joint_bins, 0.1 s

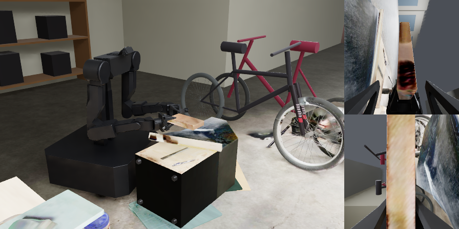R joints 3 2 12 -106 -90 -13 32, 405 -28 128, 72 69 -1, -1 -1 -100, 31. L joints -3 1 -1 105 89 12 -48, 403 62 123, 66 -75 -1, 1 -1 100, 69. Camera 982 -1671 802, -32 88 -34, 94 34 0

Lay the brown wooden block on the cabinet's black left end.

128 128 128 128 128 128 128 0 129 128 127 127 128 128 129 180
